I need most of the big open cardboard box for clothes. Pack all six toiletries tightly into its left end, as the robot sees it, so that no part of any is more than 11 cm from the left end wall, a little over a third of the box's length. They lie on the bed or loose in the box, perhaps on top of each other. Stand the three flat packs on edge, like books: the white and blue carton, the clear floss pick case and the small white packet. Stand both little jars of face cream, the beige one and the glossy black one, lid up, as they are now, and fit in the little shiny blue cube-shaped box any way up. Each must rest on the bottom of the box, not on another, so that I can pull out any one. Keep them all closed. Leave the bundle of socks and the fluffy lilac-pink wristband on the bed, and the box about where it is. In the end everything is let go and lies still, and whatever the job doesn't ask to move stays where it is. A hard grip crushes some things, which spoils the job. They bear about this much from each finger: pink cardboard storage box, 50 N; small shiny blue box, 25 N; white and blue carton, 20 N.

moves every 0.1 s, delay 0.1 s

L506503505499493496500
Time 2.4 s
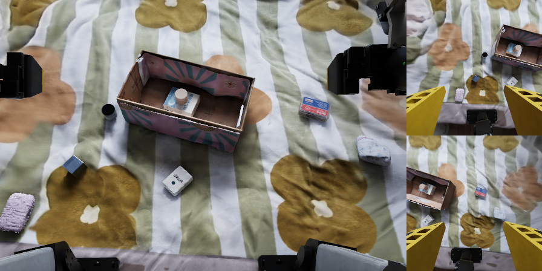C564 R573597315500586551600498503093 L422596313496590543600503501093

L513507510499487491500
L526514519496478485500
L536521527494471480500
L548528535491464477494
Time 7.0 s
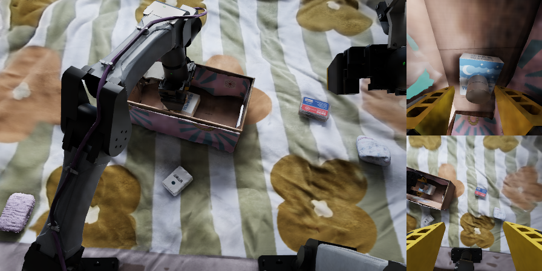C564 R573597315500586551600498503093 L491663349512599491525506597060

L501502505502500500493
L501502505502500500493
L501502504502500500493
L501502504501500500493
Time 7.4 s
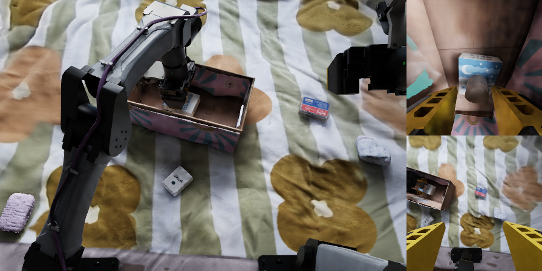C564 R573597315500586551600498503093 L491663350512599492525505597050

L500502502501500500493
L500502501501500500493
L499502500500500501493
L498502499499500501493
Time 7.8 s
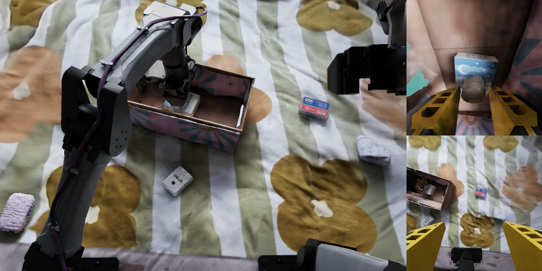C564 R573597315500586551600498503093 L492663351513599493525503597039

L498502498499500501493
L498501498499500501493
L498502498499500501493
L498501498499500501493
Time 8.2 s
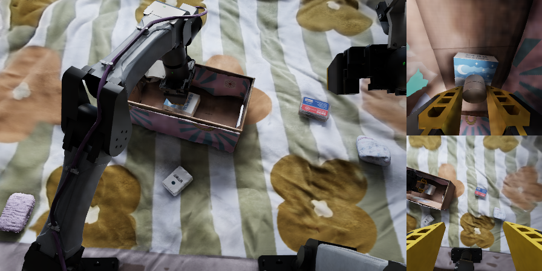C564 R573597315500586551600498503093 L492663351513599493525503597033

L498501498499500501495
L498501498499500501495
L498501498499500501506
L498496498
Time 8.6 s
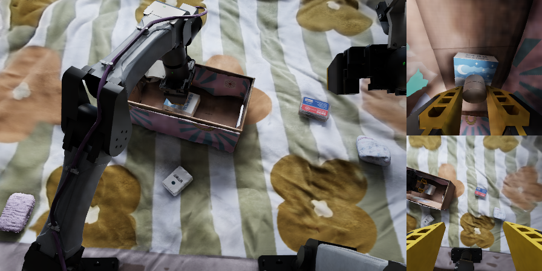C564 R573597315500586551600498503093 L492663351513599493525503597033

L498491497
L496479496501503500500
L496468495502506500500
L495460496506523499500
L494453498511539498500
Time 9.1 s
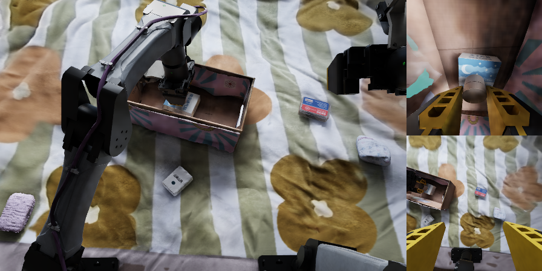C564 R573597315500586551600498503093 L491661350511599492530505595033

L492454498512548498500
L491452499514552498500
L490455498513551498500
L488461497512550499500
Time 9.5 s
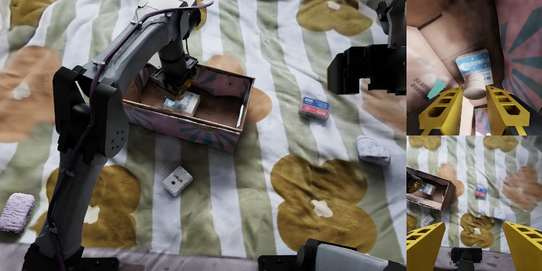C564 R573597315500586551600498503093 L488655350509599494569498572033

L488467497511550500500
L489470498511550500500
L488472499511550500500
L487473500511550500500
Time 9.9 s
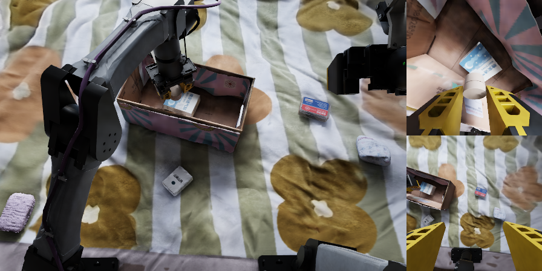C564 R573597315500586551600498503093 L485653348504600493594498533033

L484480501509549500500
L482487502507548499500
L480500502503542499500
L479510500500537499500
